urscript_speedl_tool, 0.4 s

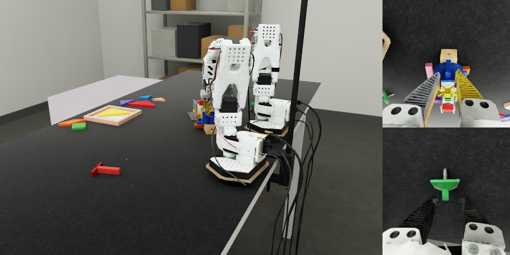R 211 298 1059, -1 100 0, 17 0 98, 23. L 47 264 855, -4 95 31, -99 1 -17, 14. Camera 340, 0 35 94, 100 0 0

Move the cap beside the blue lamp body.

speedl(in_tool([0.002, 0.019, 0.018, 0.03, 0.00, 0.01]), a=5) # right
rq_move(204) # right
speedl(in_tool([0.000, 0.000, 0.000, 0.00, 0.00, 0.00]), a=5) # left
rq_move(226) # left
